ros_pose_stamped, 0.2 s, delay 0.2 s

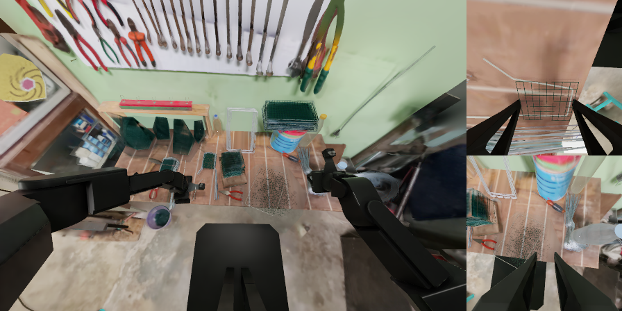R 417 -274 235, 53 4 -85, 8 -100 1, 29. L 412 267 14, 1 0 -100, -100 -6 -1, 85. Base. Camera 218 23 733, 50 1 -86, 1 -100 -1
right_pose: {position: {x: 0.4172, y: -0.2738, z: 0.2349}, orientation: {x: -0.961, y: -0.040, z: -0.274, w: 0.009}}
right_gripper: {position: 0.0289}
left_pose: {position: {x: 0.4116, y: 0.2666, z: 0.0138}, orientation: {x: -0.729, y: 0.684, z: -0.005, w: 0.004}}
left_gripper: {position: 0.0847}
base: {forward: 0.0000, left: 0.0000, turn_left: 0.000}

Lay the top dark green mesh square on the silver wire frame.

right_pose: {position: {x: 0.4172, y: -0.2738, z: 0.2348}, orientation: {x: -0.961, y: -0.040, z: -0.274, w: 0.009}}
right_gripper: {position: 0.0304}
left_pose: {position: {x: 0.4113, y: 0.2674, z: 0.0129}, orientation: {x: -0.731, y: 0.682, z: -0.004, w: 0.005}}
left_gripper: {position: 0.0990}
